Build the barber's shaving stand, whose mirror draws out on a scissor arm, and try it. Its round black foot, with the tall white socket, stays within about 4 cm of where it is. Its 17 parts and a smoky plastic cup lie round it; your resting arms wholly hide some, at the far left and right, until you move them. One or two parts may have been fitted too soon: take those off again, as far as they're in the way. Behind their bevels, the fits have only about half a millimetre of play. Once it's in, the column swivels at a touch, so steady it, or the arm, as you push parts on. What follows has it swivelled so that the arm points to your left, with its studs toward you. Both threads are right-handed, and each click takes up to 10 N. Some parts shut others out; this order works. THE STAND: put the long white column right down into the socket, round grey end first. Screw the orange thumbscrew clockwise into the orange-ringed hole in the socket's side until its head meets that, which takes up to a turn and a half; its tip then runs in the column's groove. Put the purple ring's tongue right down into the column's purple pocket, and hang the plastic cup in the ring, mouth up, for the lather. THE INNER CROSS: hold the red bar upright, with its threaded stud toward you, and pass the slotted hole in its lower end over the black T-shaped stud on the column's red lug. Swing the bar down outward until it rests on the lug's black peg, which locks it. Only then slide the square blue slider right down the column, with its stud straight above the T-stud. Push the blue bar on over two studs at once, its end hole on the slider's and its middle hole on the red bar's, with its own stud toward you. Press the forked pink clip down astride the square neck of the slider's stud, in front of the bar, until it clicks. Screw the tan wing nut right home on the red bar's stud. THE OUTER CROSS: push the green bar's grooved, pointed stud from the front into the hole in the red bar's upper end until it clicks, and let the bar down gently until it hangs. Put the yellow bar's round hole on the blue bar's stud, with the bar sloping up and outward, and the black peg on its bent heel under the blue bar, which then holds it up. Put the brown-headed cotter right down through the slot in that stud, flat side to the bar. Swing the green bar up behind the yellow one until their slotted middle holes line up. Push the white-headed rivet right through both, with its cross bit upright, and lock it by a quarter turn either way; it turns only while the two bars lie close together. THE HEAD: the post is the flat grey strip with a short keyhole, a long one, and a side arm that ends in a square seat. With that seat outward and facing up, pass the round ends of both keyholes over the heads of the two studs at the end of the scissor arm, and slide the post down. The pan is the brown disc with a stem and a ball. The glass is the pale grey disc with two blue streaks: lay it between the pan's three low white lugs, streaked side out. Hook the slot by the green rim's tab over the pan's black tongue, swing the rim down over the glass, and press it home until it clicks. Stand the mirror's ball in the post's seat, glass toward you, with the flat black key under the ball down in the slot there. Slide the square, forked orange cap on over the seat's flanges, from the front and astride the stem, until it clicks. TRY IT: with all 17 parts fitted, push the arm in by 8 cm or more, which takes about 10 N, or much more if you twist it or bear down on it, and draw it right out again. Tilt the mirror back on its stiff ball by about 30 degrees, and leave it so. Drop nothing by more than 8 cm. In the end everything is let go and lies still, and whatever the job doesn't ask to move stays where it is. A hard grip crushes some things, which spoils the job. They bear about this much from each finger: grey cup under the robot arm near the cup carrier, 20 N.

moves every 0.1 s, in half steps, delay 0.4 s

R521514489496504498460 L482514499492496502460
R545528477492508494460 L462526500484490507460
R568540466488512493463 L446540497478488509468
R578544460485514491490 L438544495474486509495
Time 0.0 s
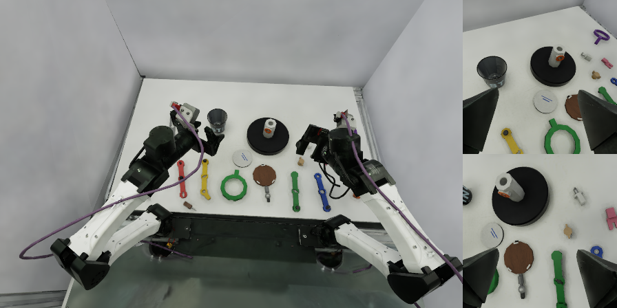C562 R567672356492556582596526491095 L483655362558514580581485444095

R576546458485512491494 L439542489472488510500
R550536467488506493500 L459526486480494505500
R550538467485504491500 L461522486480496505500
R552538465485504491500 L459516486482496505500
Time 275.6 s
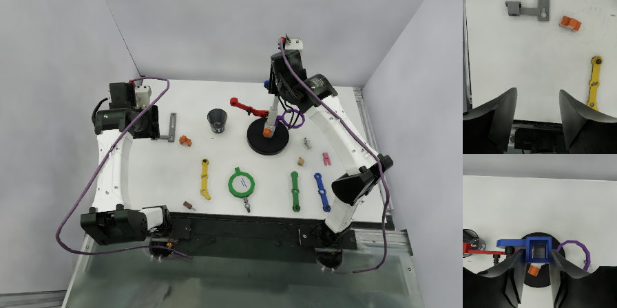C562 R538645401503550587600498498028 L428671367497582557600501505050

R500504500
R500506500
R500504500
R500506500
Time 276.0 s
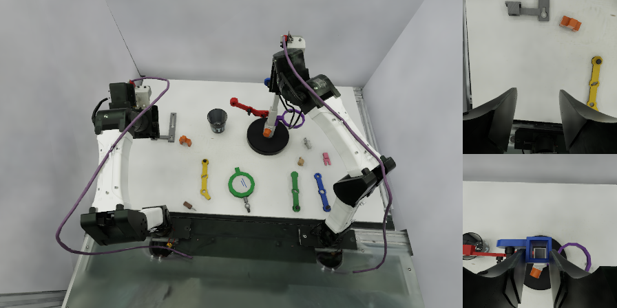C562 R538643400502547588600500498028 L428671367497582557600501505050

R500504500
R500504500
R500504500
R500504500
R500504500
R500504500
R500504500
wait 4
R500504502
R500506502
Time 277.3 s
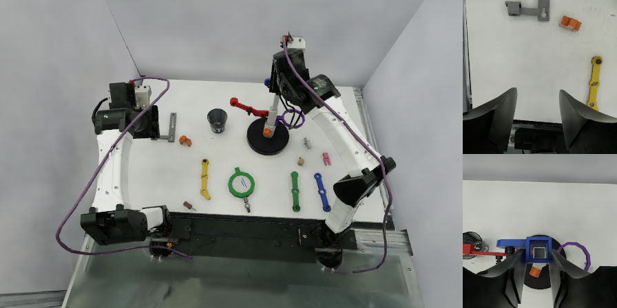C562 R539643400502548588600499498028 L428671367497582557600501505050

R500510502
R500514502
R500530502
R498540502
R498542500
R500526498506498506490
R498534498506498506490
R498540498504498504490
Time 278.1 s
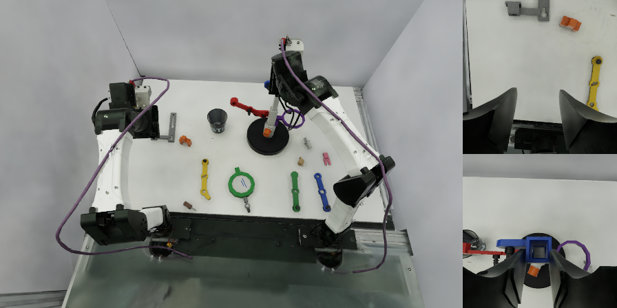C562 R539646400503549587600498498028 L428671367497582557600501505050

R498546498
R498548498
R498550498
R498550498
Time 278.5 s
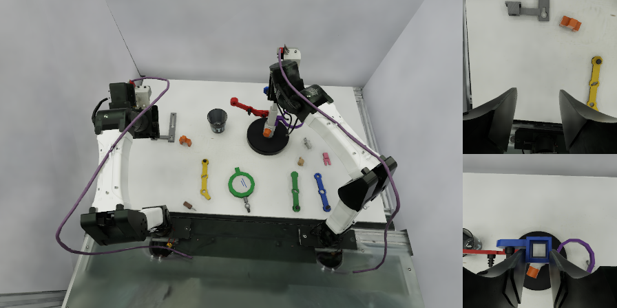C562 R539654400504549587600498497028 L428671367497582557600501505050

R498534498
R498530498
R498528498
R498532498
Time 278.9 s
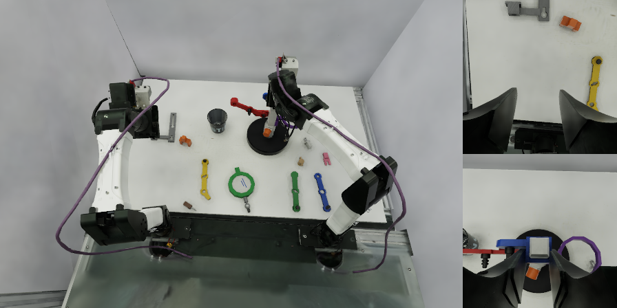C562 R539661400504549587600498497028 L428671367497582557600501505050

R498524498
R498520498
R498520496500496502490
R498524496498496500490
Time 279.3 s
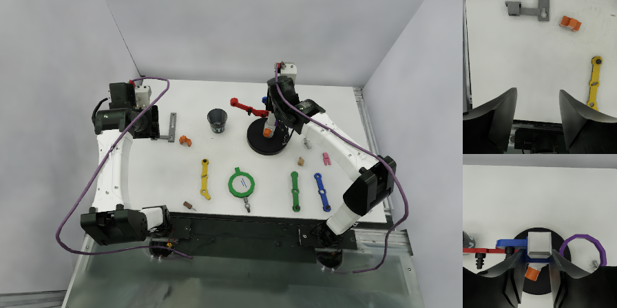C562 R539666400504548587600498497028 L428671367497582557600501505050

R500526494
R500528494
R500526494
R500520494
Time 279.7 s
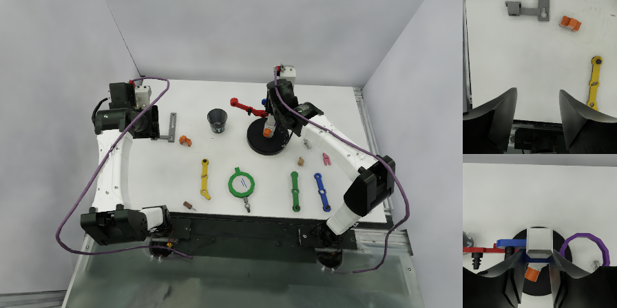C562 R539669400504548587600498497028 L428671367497582557600501505050

R500516494
R500516494
R500516494
R500516494
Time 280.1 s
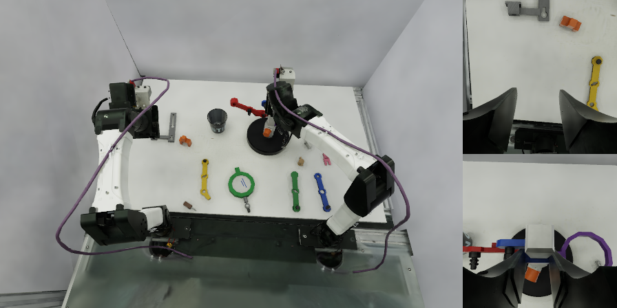C562 R539670400504548588600498497028 L428671367497582557600501505050

R500516494
R500516494494496498490
R498516494494496498490
R500514496492498498490
R500514496494498496490
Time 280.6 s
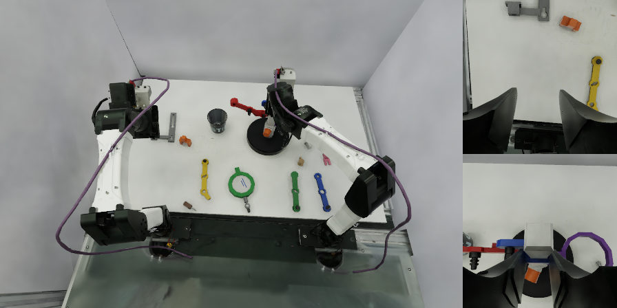C562 R539670400503547588600499497028 L428671367497582557600501505050

R500514496494498498490
R500508498496500498490
R500500500500500500490
R500500500500500500517
R500500500500500500517
R500500500500500500516
R500492502
R500486506
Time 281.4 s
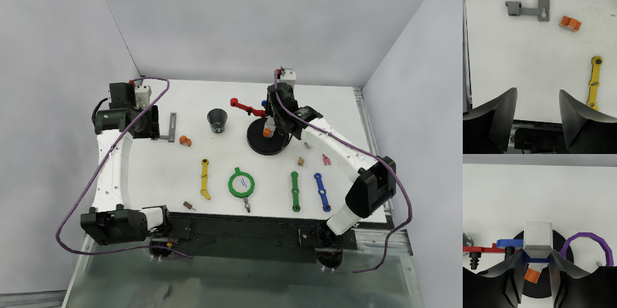C562 R539670400503547588600499497028 L428671367497582557600501505050

R500486506
R500486506
R500484500
R500482496
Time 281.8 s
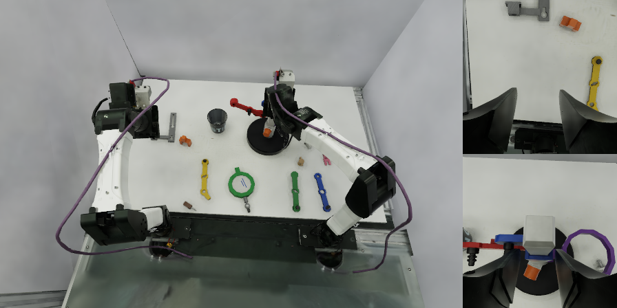C562 R539672399502549587600498499043 L428671367497582557600501505050

R499478488
R499474480
R500462456
R500448432504504502500
R474456427510504503540
R450476435514508503540
R447502455514510501540
R443530477512512501513
R440538495516516501509
R434546506518516503500
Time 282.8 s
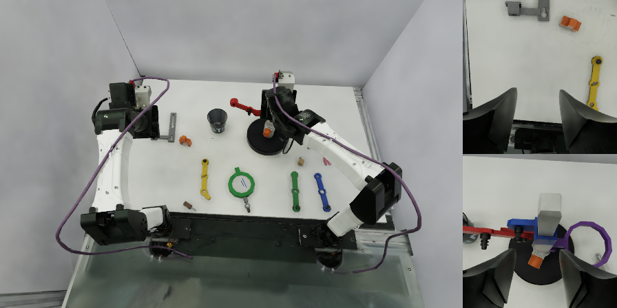C562 R536667392500547588600498501068 L428671367497582557600501505050

R426552508518516503500
R422548506520514505500
R426540510522514507500
R429540514522514507500
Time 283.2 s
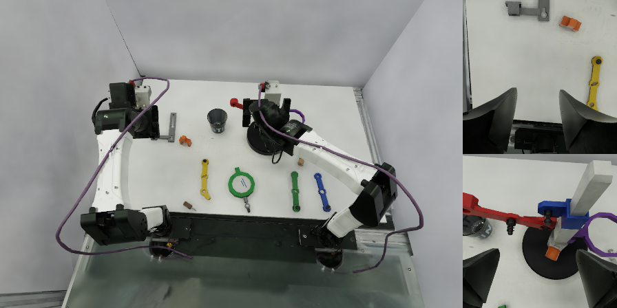C562 R526670387501542591600497500094 L428671367497582557600501505050

R431540516523514509500
R431540516523514509500
R429538520523514509500
R425530522525512511500
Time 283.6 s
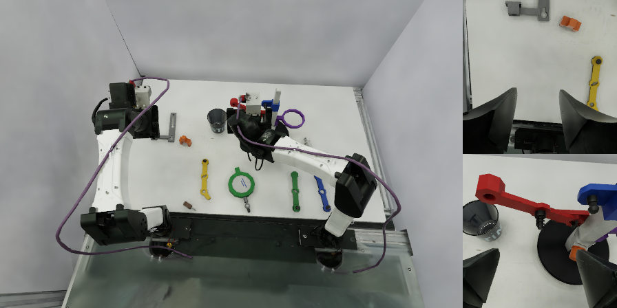C562 R513680387504537593600495498094 L428671367497582557600501505050

R423520524525512513500
R425520526525510513500
R427520526525510511500
R433520526523510509500
